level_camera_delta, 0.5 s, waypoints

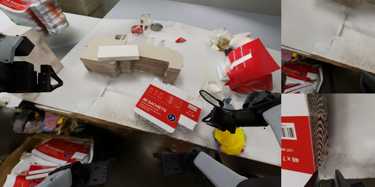R 336 452 123, -19 97 18, 83 25 -49, 20. L -287 246 175, -4 88 47, 100 1 8, 98. Camera 551, 4 86 51, 100 -5 0

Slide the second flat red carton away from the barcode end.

R502524506502498498501
